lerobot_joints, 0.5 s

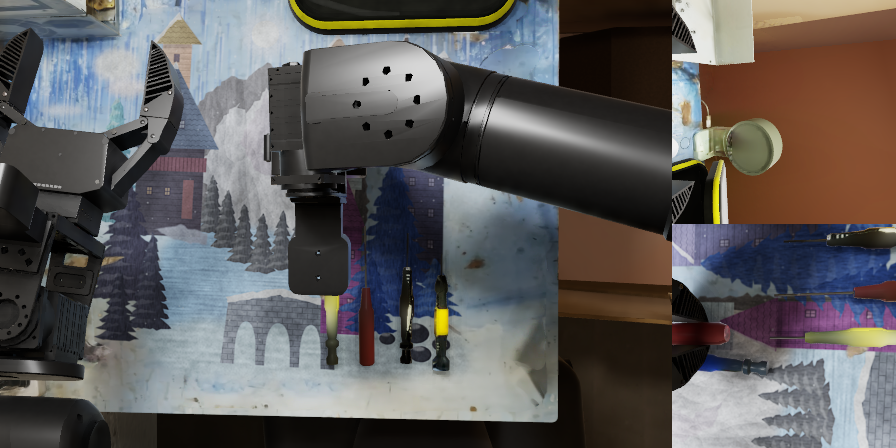R joints -63 -9 94 -73 34 -17 73, 375 56 19, 0 0 -100, 7 100 0, 18. L joints 19 11 3 -137 10 38 -6, 476 211 224, 95 -20 -26, -20 -98 1, 94. Camera 305 -17 853, 0 9 -100, -9 -99 -9
{"right_j1.pos": -63.1, "right_j2.pos": -9.1, "right_j3.pos": 93.6, "right_j4.pos": -72.6, "right_j5.pos": 34.1, "right_j6.pos": -16.9, "right_j7.pos": 72.9, "right_grip.pos": 19, "left_j1.pos": 18.9, "left_j2.pos": 10.9, "left_j3.pos": 2.9, "left_j4.pos": -136.7, "left_j5.pos": 10.2, "left_j6.pos": 37.6, "left_j7.pos": -5.8, "left_grip.pos": 100}

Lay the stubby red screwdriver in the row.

{"right_j1.pos": -63.6, "right_j2.pos": -10.1, "right_j3.pos": 93.1, "right_j4.pos": -75.2, "right_j5.pos": 33.5, "right_j6.pos": -16.1, "right_j7.pos": 74.5, "right_grip.pos": 0, "left_j1.pos": 18.9, "left_j2.pos": 10.9, "left_j3.pos": 2.9, "left_j4.pos": -136.7, "left_j5.pos": 10.2, "left_j6.pos": 37.6, "left_j7.pos": -5.8, "left_grip.pos": 100}
